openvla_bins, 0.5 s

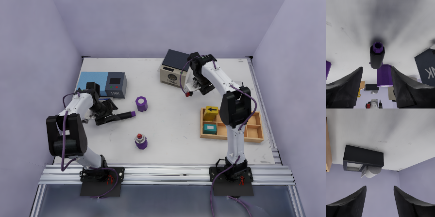R 271 -142 1002, 44 22 87, -42 -81 42, 58. L -246 30 1001, 21 38 90, -33 -84 43, 59. Camera 957, -1 -47 -88

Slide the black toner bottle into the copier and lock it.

128 128 128 128 128 128 173 129 128 128 128 129 127 178
